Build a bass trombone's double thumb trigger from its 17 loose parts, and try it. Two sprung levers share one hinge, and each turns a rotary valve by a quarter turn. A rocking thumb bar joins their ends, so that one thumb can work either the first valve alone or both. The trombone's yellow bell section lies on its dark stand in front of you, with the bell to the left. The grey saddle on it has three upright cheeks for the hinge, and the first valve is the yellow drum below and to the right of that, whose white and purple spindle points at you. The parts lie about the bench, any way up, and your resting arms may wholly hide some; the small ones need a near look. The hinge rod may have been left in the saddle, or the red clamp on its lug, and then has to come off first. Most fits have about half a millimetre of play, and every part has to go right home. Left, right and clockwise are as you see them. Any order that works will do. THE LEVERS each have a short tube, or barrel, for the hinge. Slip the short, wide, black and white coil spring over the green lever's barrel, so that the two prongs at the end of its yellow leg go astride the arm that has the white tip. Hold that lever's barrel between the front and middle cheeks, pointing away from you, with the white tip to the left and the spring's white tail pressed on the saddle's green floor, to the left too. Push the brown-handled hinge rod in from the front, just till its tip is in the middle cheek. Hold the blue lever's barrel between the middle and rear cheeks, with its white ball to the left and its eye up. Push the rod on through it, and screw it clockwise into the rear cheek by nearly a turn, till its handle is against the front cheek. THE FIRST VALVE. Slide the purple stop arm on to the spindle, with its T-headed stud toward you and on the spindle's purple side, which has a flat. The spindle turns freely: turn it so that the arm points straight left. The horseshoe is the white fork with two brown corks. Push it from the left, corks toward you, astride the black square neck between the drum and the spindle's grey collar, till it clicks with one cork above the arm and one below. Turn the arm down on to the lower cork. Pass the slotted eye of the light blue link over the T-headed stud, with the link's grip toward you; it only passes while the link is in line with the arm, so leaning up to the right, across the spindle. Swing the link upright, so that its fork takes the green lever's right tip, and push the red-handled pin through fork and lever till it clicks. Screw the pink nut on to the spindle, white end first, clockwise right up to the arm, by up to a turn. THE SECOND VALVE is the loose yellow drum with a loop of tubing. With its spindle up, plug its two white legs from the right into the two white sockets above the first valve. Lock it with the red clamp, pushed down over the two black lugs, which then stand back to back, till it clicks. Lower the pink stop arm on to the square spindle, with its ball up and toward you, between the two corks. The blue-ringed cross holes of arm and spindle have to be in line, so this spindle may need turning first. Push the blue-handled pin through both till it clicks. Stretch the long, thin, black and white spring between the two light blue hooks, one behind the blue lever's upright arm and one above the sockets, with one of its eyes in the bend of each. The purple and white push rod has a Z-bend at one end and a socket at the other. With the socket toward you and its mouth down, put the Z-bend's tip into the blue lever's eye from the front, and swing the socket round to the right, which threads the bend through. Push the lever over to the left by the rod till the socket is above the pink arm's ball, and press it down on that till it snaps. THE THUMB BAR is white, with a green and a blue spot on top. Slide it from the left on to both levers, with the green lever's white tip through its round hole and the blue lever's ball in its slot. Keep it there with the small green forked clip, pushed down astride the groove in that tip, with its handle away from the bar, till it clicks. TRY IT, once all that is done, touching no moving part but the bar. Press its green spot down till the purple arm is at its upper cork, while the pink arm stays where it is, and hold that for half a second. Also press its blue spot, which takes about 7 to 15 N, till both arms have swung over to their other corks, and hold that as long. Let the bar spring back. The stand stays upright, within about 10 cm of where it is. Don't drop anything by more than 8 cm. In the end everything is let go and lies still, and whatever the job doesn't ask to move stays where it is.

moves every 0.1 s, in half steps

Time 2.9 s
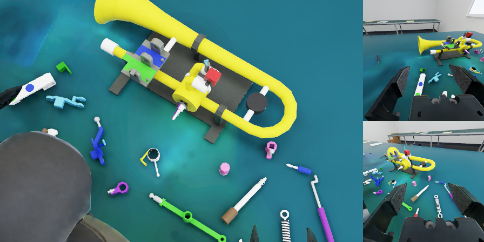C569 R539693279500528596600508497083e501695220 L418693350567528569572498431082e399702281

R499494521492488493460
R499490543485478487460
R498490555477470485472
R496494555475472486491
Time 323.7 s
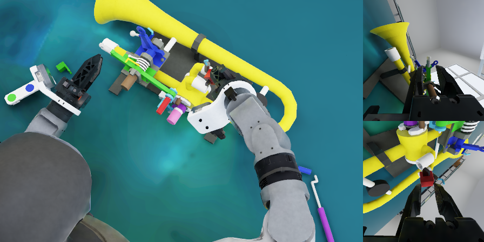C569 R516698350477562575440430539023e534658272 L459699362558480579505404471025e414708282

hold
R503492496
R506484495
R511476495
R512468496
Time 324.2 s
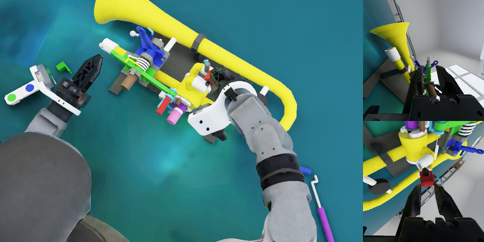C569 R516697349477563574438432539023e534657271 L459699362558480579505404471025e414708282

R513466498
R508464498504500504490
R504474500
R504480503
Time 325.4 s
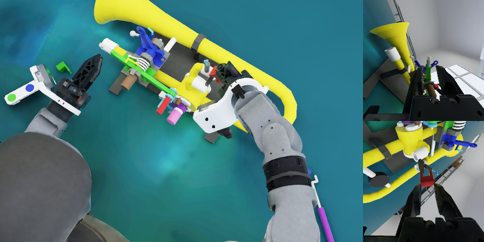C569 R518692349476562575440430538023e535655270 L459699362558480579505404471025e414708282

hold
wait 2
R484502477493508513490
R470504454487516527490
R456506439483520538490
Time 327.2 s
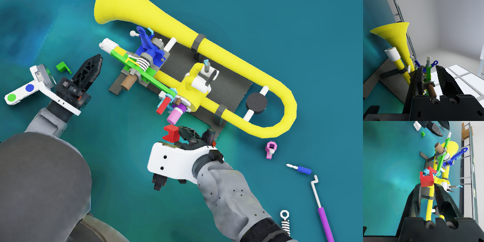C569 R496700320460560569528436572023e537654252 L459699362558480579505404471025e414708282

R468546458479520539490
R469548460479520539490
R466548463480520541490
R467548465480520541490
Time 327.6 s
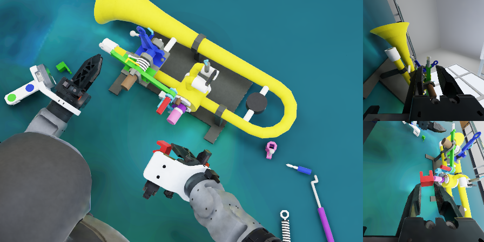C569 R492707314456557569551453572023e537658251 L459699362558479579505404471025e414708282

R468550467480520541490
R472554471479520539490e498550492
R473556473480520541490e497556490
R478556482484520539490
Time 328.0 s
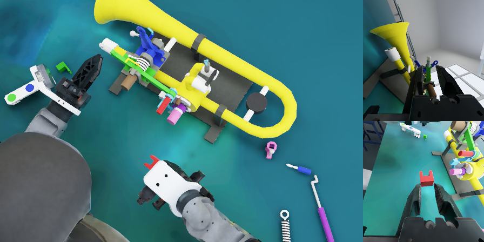C569 R487717310451554569569476568023e537667250 L459699362558479579505404471025e414708282

R478554487486520538490
R483542484488512526490
R487540484488510521490
R485540483488508521490
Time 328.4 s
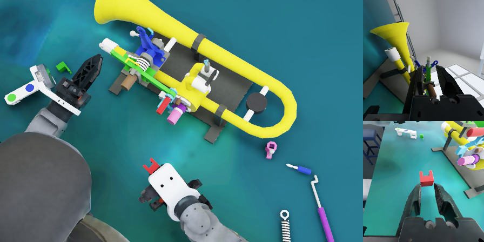C569 R486724310450550571578490562023e536674250 L459699362558479579505404471025e414708282

R481542480486510525490
R484530481489506519490
R487526482493502513490
R487524482495498507490
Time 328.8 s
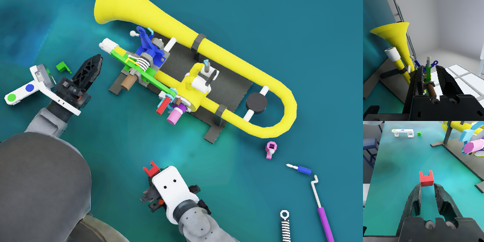C569 R485729310450548572582499557023e534679250 L459699362558479579505404471025e414708282

R487524482496498504490
R484522481496496504490
R484520481497496504490
R484518481497496504490
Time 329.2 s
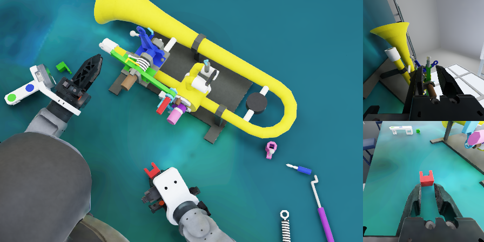C569 R486732310451549572582500557023e533681250 L459699362558479579505404471025e414708282

R483518479497496504490
R483516479496494504490
R484512481497494504490
R484508481497494504490
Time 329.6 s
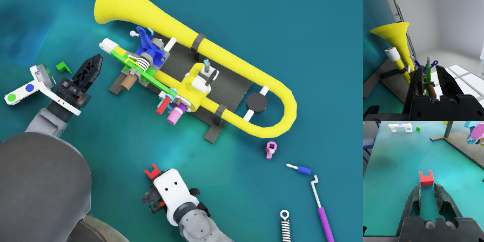C569 R486733310450549572583500557023e533682250 L459699362558479579505404471025e414708282

R483504479497494504490
R483504479497494504490
R483506479497496504490
R483506479497496504490
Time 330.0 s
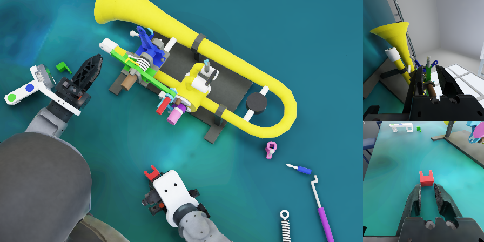C569 R485734309450549571582501557023e532682250 L459699362558479579505404471025e414708282

R486502485
R489498492
R496500496
R498502496
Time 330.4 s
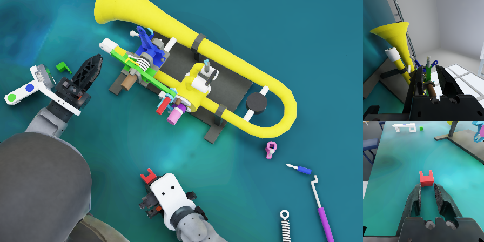C569 R483734308448548571581502558023e532683250 L459699362558479579505404471025e414708282

hold
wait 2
R500504500
R500510500
R503510501
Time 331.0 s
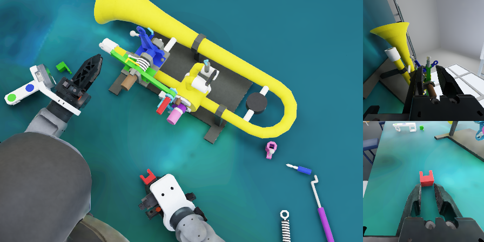C569 R483735308448548571581502558023e532683250 L459699362558479579505404471025e414708282

R503506501
hold
hold
hold
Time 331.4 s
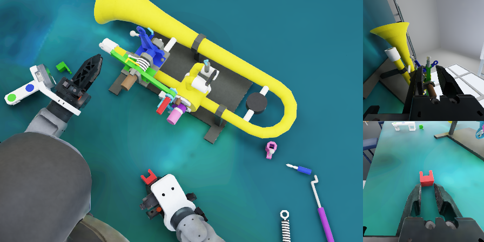C569 R484735308448548571581502558023e532683250 L459699362558479579505404471025e414708282

R500500500498500501515
R500500500498500501515
R500500500500500500511
hold
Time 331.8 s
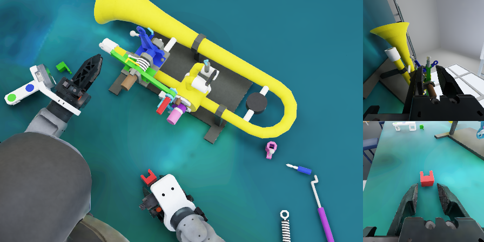C569 R483735308448548570581502558037e532683250 L459699362558479579505404471025e414708282

hold
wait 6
R509490487
R518480473
R516444474501498502540
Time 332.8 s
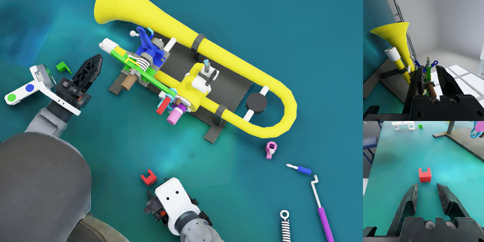C569 R487733305449549571582502558044e533679248 L459699362558479579505404471025e414708282

R504412482501496502540
R496386493500498504530
R490378498498500505512
R488420499
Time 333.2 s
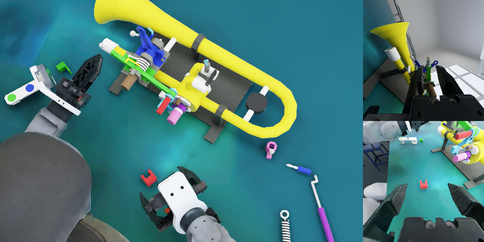C569 R488715304449549570581501559081e536665245 L459699362558479579505404471025e414708282

R487464497
R492494497
hold
hold
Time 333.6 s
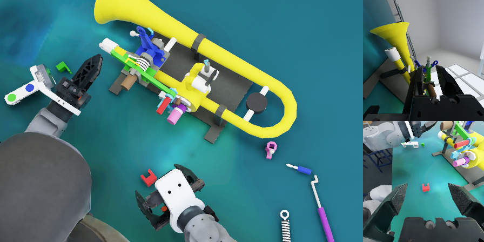C569 R487712304448548570581503559081e536663244 L459699362558479579505404471025e414708282

R503500501e499500498
R502498504503498501500e499500498
R503494505506496499500e499502498
R504490509511494499500e500502496
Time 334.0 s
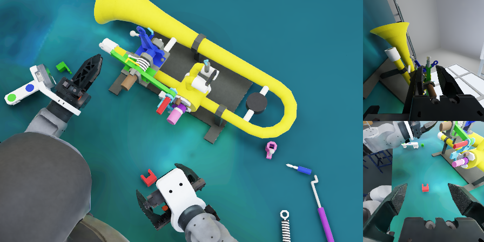C569 R487712304447547570581503559081e536663244 L459699362558479579505404471025e414708282

R505486511514490497500e499504494
R507484514518488496500e498506492
R508482516520486495500e498506492
R510480515522484491500e497506490
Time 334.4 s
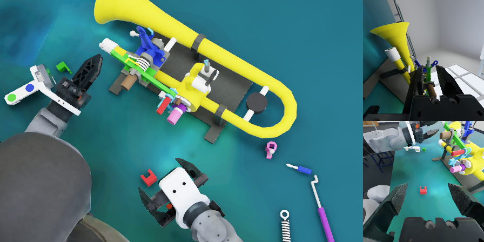C569 R488710306443542570577497564081e536664242 L459699362558479579505404471025e414708282

R516478514523482488500e496504488
R519478511524480486500e496504487
R525478510525478483500e496504487
R530482507523478479500e495504485
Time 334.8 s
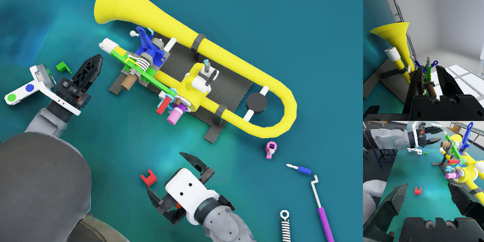C569 R491707306438539568568484572081e535664240 L459699362558479579505404471025e414708282

R536484504521478476500e494504483
R542488499520478472500e495502480
R550492493518480469500e493500481
R557496489513480464500e492498479
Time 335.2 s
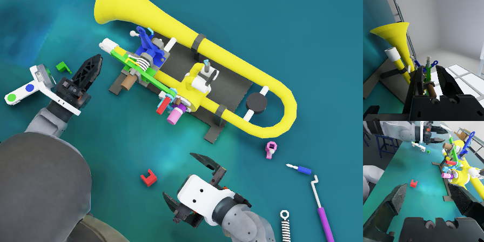C569 R498707304435543562555470578081e534665236 L459699362558479579505404471025e414708282

R563500484510480462500e492498479
R572504478506482459500e492496479
R579508470500484455500e491494478
R587508463496486453500e491492478
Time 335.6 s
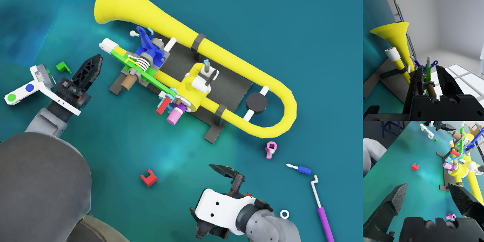C569 R509709298439558555537460584081e532664232 L459699362558479579505404471025e414708282

R594506460492488453500e490490480
R599506453487490453500e490490480
R600504445483492453500e490488480
R601500438479496454500e490486480
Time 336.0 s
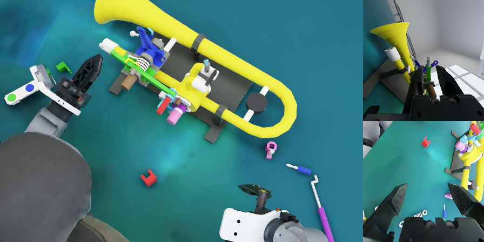C569 R524712287453577543520462590081e531662228 L459699362558479579505404471025e414708282

R603494433478498455500e488484481
R602488431476500456500e489484483
R597482427475502459500e490484485
R590478426472504462500e490484485
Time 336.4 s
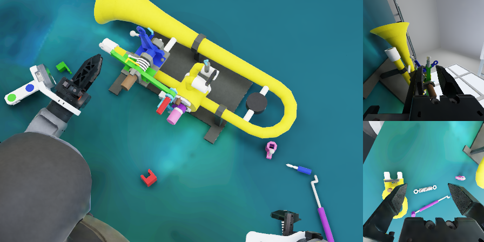C569 R539711274473592527511475596081e529659225 L459699362558479579505404471025e414708282

R584474427474506466500e491484487
R575472431475508468500e492484488
R567470433477510471500e490486489
R559470439479508475500e493488490
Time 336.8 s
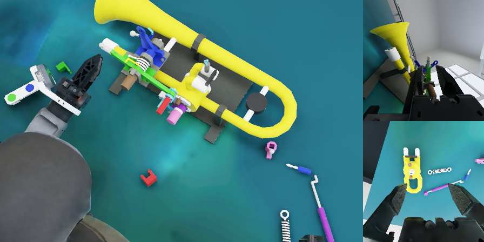C569 R550707262489599512510489599081e527656223 L459699362558479579505404471025e414708282

R549472446480508479500e495490494
R539476453485508483500e495490494
R531480464489508487500e496492496
R523484475493506490500e496496497
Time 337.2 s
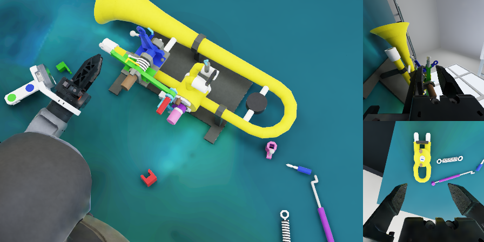C569 R555704255498600503511497599081e526654222 L459699362558479579505404471025e414708282

R515490486497506495500e499498498
R509494491498504496500
R507498492
R507498492
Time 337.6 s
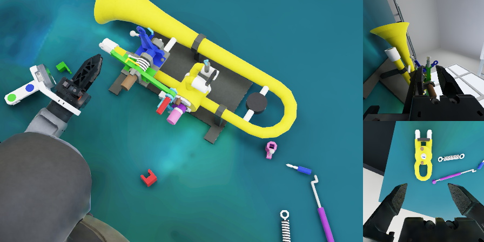C569 R556703254499600503512498599081e526654222 L459699362558479579505404471025e414708282

R508498494
R506498495
R506498495
R503498496
hold
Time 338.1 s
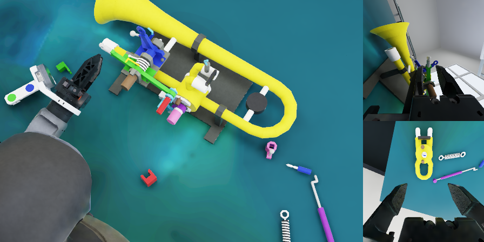C569 R557703254500600502513498599081e526654222 L459699362558479579505404471025e414708282

hold
hold
R500526500
R500554500
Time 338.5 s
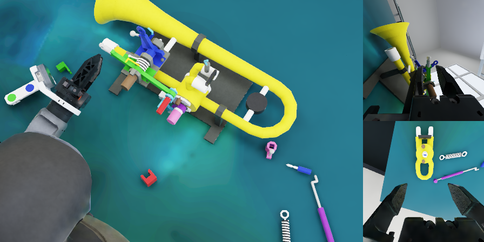C569 R557705253500600502513498599081e526654222 L459699362558479579505404471025e414708282

R499568498
R498564496
R497552499
R499532498
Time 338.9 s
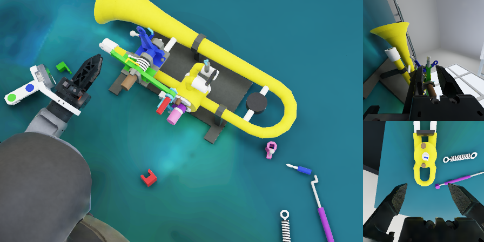C569 R556715253500600502513498599081e527656223 L459699362558479579505404471025e414708282

R499526498
R499524498
R500524500e504494509
R500522500e504492509
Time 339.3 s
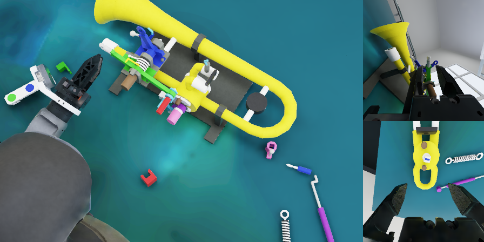C569 R556719253500600502513498599081e528656224 L459699362558479579505404471025e414708282

R500518500
R499516498
R500514500
R500514500
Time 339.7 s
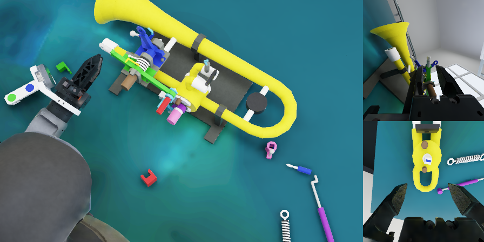C569 R556721253500600502513498599081e528656224 L459699362558479579505404471025e414708282

R500514500
R499510498
R500504500
hold
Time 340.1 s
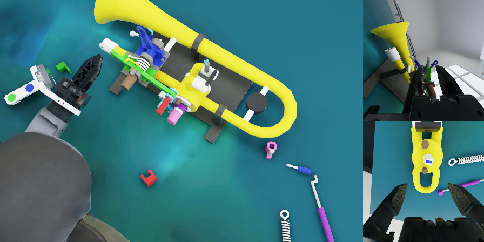C569 R556723253500600502513498599081e529657225 L459699362558479579505404471025e414708282

hold
R502520499499502498500
R504536498
R504544496496502497500
R502546490493502499500
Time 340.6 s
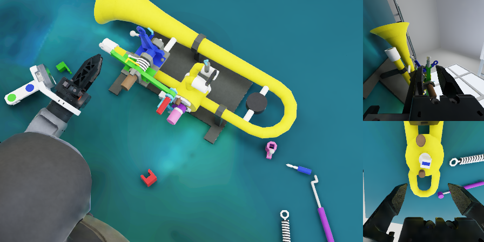C569 R557728254501600503514497599081e530658226 L459699362558479579505404471025e414708282

R499540489493502499500
R498536487494502501500
R499522489
R499512489
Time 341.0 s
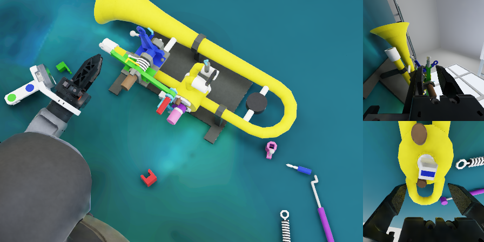C569 R557733254501600501515499599081e530661228 L459699362558479579505404471025e414708282

R500504491497500499467
R501502497499500498467
R500500500500498500480
R500500500500498500482
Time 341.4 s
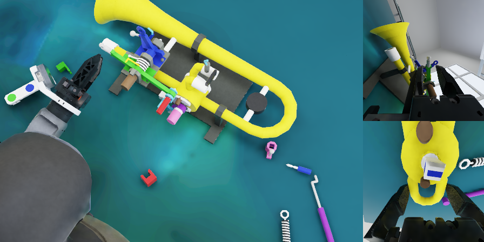C569 R557733253501600500515499599067e530660228 L459699362558479579505404471025e414708282

R500500500500500500482
R500500500500500500482
R500478500
R500456500
R498438510
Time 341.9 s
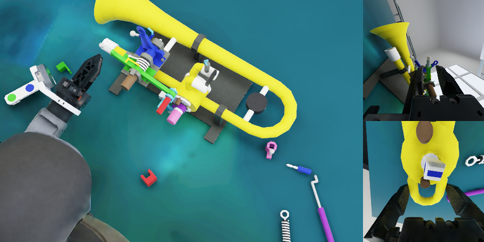C569 R557731249502600496516503599067e530658227 L459699362558479579505404471025e414708282

R500430527509498500490
R503450528509498500490
R504472522508500498490
R500490513
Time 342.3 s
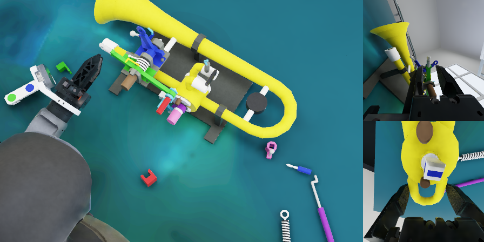C569 R557722252502600499515501599067e529655226 L459699362558479579505404471025e414708282

R497496508
R498498505
R500498504
R499498503
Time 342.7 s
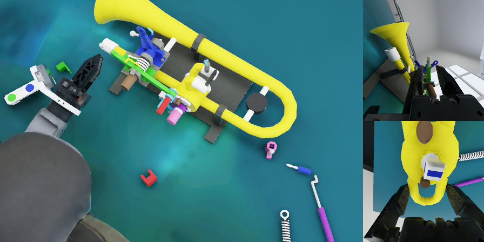C569 R557722253502600500515500599067e529655225 L459699362558479579505404471025e414708282

hold
hold
hold
hold
R470504506513508507490
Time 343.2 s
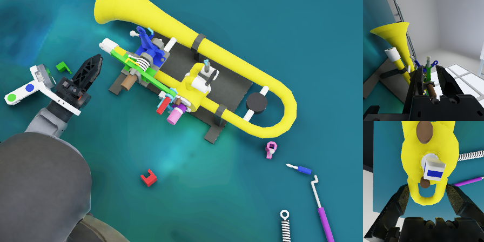C569 R557722253502600500515499599067e529655225 L459699362558479579505404471025e414708282

R441506512525516514490
R422506523531518518490
R424500536533516517490
R448498530521510512490
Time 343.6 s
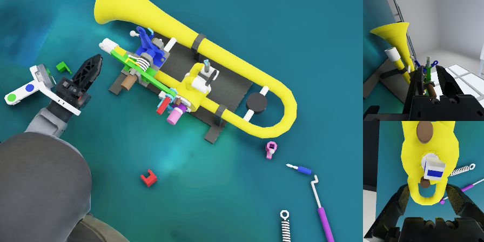C569 R545723255492598518529485595067e522658217 L459699362558479579505404471025e414708282

R448498535518508513490
R444500544519508515490
R435502544521508519490
R432500547517506521490
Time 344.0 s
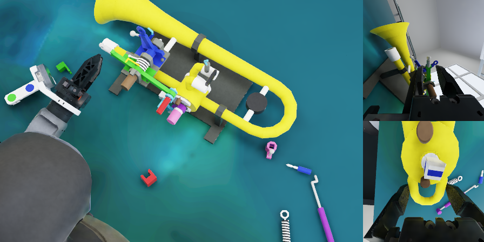C569 R535723262485595529535478591067e520660214 L459699362558479579505404471025e414708282

R429498551516504523490
R427496555516504523490
R426496553514502524490
R426494553512500523490
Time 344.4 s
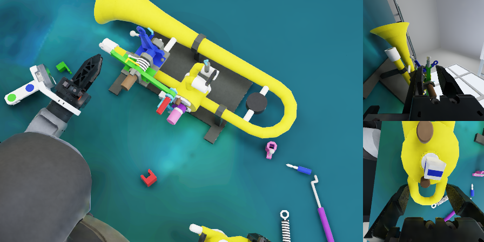C569 R524722272474589538540474588067e521662215 L459699362558479579505404471025e414708282

R426492553510498524490
R425490551507498523490
R424490549505496524490
R423490547504494522490
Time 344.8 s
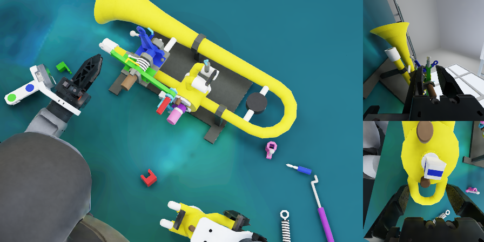C569 R513720282463583542542474587067e525664220 L459699362558479579505404471025e414708282

R422490546503492523490
R420490542500490522490
R421490539498488523490
R420492536496488522490
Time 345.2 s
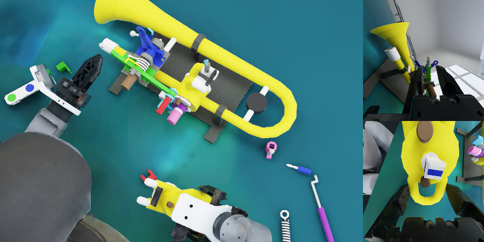C569 R501717293452576543539475589067e531668229 L459699362558479579505404471025e414708282

R420494533493486521490
R420494529492484520490
R426498526488478517490
R434500524487478511490
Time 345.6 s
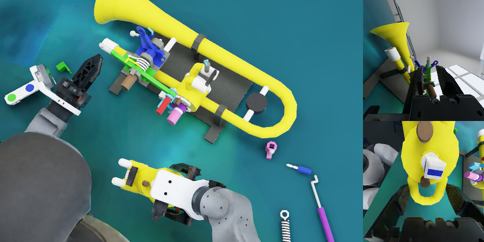C569 R489714301439571537532480593067e533677241 L459699362558479579505404471025e414708282

R447502520490480507490
R462504513490484503490
R470502513494486501490
R476500514498488501490
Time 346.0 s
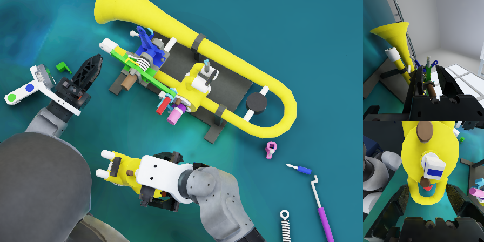C569 R482714304433570527524487596067e533682252 L459699362558479579505404471025e414708282

R480500514500490500490
R484498513502490499490
R486496512502492499490
R489496510502492499490
